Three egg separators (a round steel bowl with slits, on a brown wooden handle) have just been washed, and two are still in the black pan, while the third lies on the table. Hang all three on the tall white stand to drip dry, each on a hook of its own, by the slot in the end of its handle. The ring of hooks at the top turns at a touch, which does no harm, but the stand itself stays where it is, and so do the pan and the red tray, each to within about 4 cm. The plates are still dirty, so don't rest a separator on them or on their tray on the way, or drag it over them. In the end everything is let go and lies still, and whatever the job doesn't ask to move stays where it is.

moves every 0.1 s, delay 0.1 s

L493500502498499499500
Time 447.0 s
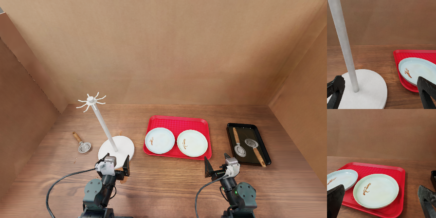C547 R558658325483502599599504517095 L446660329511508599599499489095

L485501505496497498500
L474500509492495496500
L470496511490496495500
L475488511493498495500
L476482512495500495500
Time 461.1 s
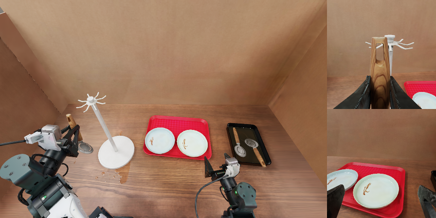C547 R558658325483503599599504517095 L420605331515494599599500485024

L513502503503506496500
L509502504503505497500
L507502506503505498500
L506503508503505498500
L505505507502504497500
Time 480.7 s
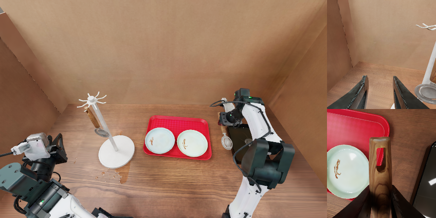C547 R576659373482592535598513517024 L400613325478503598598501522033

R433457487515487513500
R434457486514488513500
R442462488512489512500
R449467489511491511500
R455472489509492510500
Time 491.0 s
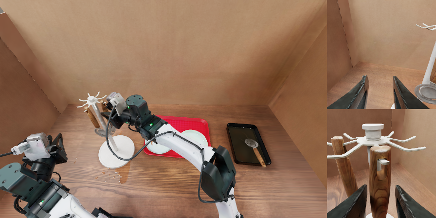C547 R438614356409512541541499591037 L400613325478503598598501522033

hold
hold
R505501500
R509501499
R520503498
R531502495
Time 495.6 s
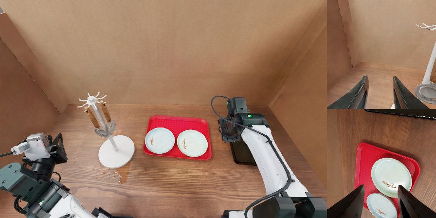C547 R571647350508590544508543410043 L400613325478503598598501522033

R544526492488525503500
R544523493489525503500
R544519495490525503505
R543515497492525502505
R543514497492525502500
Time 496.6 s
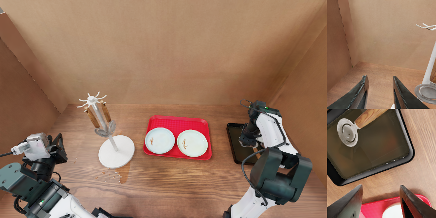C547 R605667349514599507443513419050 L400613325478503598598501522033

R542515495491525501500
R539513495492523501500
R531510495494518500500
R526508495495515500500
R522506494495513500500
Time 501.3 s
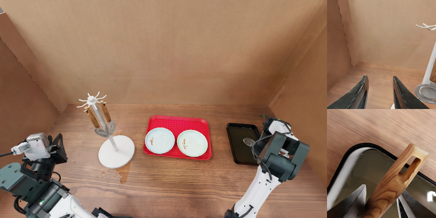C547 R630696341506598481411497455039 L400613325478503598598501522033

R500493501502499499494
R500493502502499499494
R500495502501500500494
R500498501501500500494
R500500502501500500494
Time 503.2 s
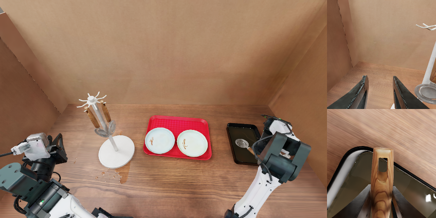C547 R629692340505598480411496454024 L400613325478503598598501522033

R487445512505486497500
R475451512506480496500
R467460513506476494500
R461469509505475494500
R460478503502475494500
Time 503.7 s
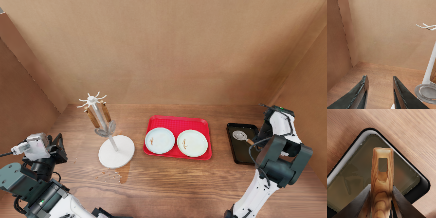C547 R621674344513599489422503437024 L400613325478503598598501522033

R473488500500482495500
R474489500500482495500
R472487501501481494500
R476489501501484495500
R473485502502482494500
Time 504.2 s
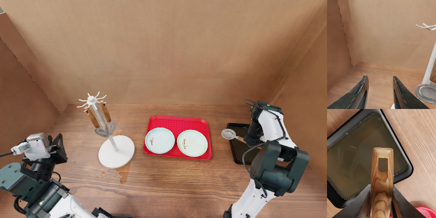C547 R608667346520598498441510420024 L400613325478503598598501522033

R471485501502481493500
R476489500500484495500
R474487501501483494500
R472486502501481493500
R476490501501484494500
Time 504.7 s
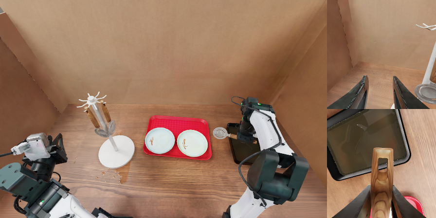C547 R597660348525596507461517409024 L400613325478503598598501522033

R474487502502483494500
R472486501502482493500
R476490501501485494500
R474489500502483493500
R471488499503482492500
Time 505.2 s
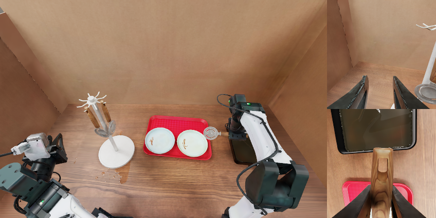C547 R586654351528594518484524404024 L400613325478503598598501522033

R475491499502485493500
R474489498502484493500
R472489498503483492500
R476492498502485493500
R474490498503484492500
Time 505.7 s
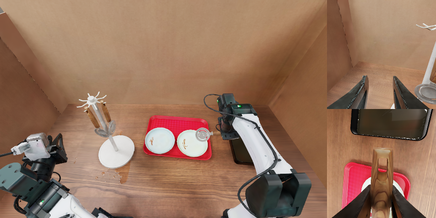C547 R573648351529591530508529405024 L400613325478503598598501522033

R471489498504483491500
R475493498503486492500
R474491497503485492500
R472489498504483490500
R476492499503486492500
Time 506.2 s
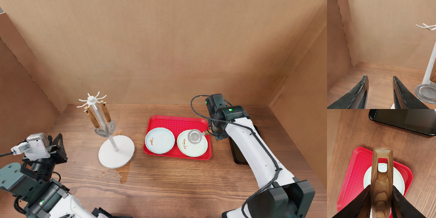C547 R561643351528586542530534411024 L400613325478503598598501522033

R475490498503485491500
R471488499504483491500
R475489500504486492500
R473484501506485492500
R470480501507483492500
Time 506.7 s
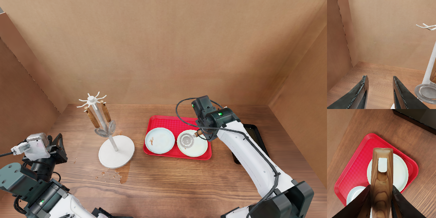C547 R549640351525583550551533421024 L400613325478503598598501522033

R474481502507486493500
R472478501508485493500
R469477501510484493500
R472478500509486494500
R471478498509486494500
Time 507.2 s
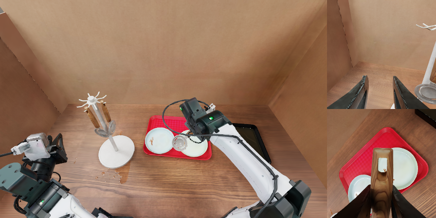C547 R537636351519578560570533436024 L400613325478503598598501522033

R467477497511485493500
R470479498510487494500
R469479496510486493500
R467478496511485493500
R469479497510487494500
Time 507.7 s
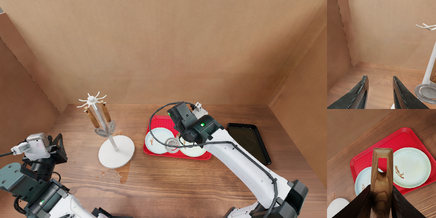C547 R524632349511571570583532455024 L400613325478503598598501522033

R469479496510486494500
R466478496511485493500
R469481496510487494500
R467482496510486493500
R464482497510485492500
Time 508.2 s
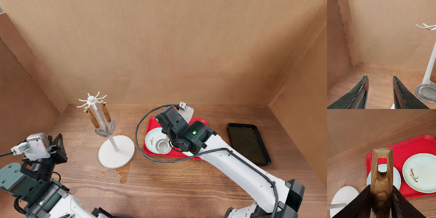C547 R510626347499562579592531477024 L400613325478503598598501522033

R467485497508487492500
R465488496508487491500
R460490496509486491500
R461492496508487492500
R461492494508488492500
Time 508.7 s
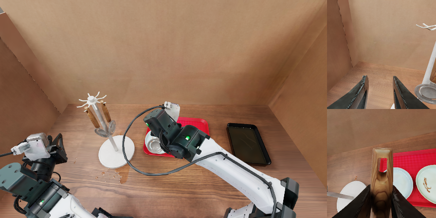C547 R497620345487553584596526499024 L400613325478503598598501522033

R459492493509488493500
R455491490510488493500
R454493489510489493500
R454494488510489493500
R454493488510490494500
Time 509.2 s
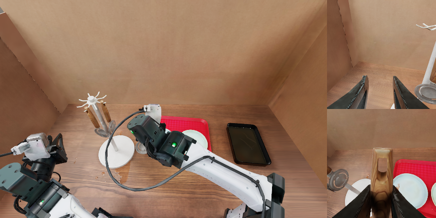C547 R479615341473543586596520520024 L400613325478503598598501522033

R467496492507493495500
R466495492507493495500
R462494491508492495500
R454493487510490496500
R464498490507492495500
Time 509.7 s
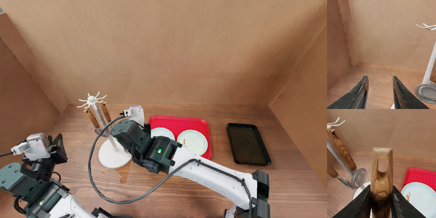C547 R465611337464535586593514534024 L400613325478503598598501522033

R464499491508492494500
R462496492508491495500
R459496490509490495500
R465500491507492495500
R469502496506491495500
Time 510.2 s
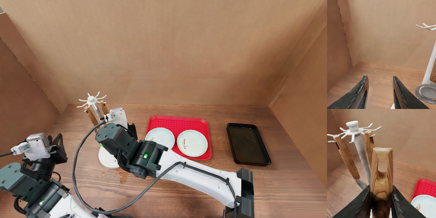C547 R453609334456528585590506544024 L400613325478503598598501522033

R471501500506491496500
R473501501506491497500
R475502502505492496500
R478504501504492496500
R480504501503494497500
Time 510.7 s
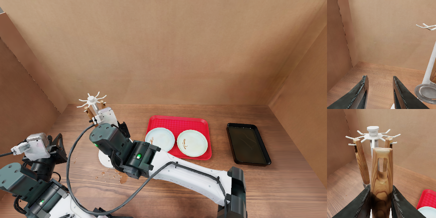C547 R446607335450524583586500551024 L400613325478503598598501522033

R483504503502494498500
R484504506502495499500
R484504509503495499500
R486505509502495499500
R488506507501496498500
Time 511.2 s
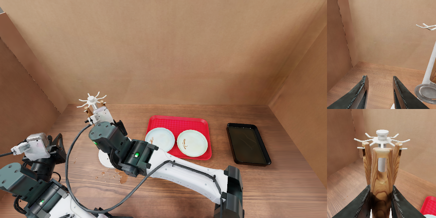C547 R443607336446522581583497556024 L400613325478503598598501522033

R489506504500497499500
R490505503
R490506503
R491506504
R493506503
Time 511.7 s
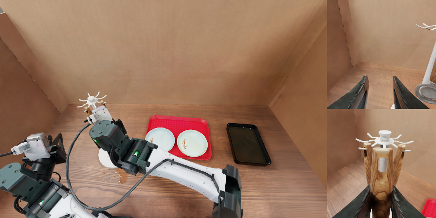C547 R442607336444522580581496558024 L400613325478503598598501522033

R496503502
R498499501
R500497501
hold
hold
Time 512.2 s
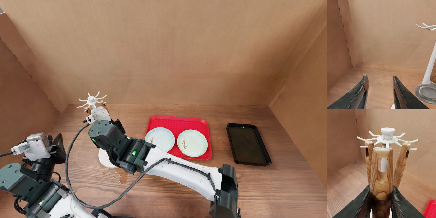C547 R440608337444522580581496559024 L400613325478503598598501522033

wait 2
R499503504
R498505508
R498506508
R498507507
R497505506
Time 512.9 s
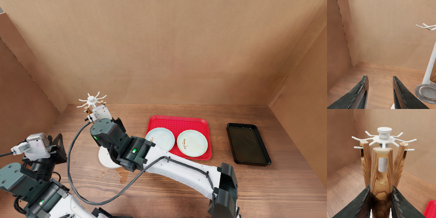C547 R440609339444522580581496558024 L400613325478503598598501522033

R496504506
R497504506
R496504506
R495503506
R495502504
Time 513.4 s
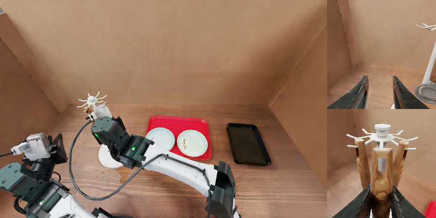C547 R439611342444522580581496558024 L400613325478503598598501522033

R497502502
R498501500
hold
hold
hold
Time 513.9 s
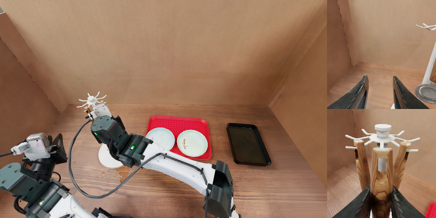C547 R439611343444522580581496558024 L400613325478503598598501522033

hold
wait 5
R500501500
R498501502
R496501504
R495501507
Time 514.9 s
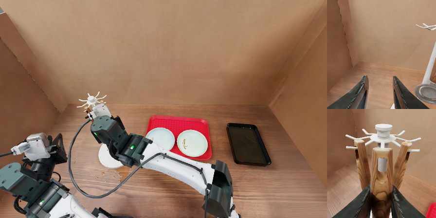C547 R438611343444522580581496558024 L400613325478503598598501522033

R495502509
R495503509
R496505508
R496506506
R496505506
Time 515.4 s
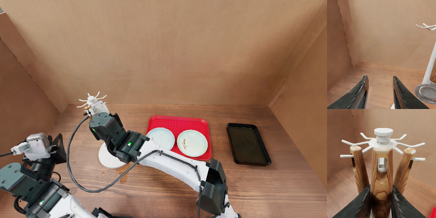C547 R436611347444521580581496558024 L400613325478503598598501522033

R496504507
R497504505
R499504503
R500503501
R501502501
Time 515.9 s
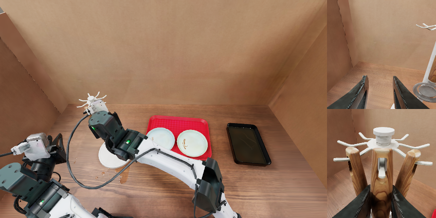C547 R434612348443521580581496558024 L400613325478503598598501522033

R501503501
R501503501
R500503500
R500502500
hold
hold
